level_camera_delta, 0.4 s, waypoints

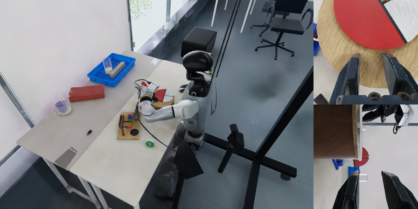R 169 845 999, -99 0 -14, 0 -100 1, 25. L -1 852 909, 43 79 44, 74 -2 -68, 25. Camera 966, 1 70 71, 100 -1 0

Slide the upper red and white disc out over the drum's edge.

R502508494501514499501 L516499509500501499501
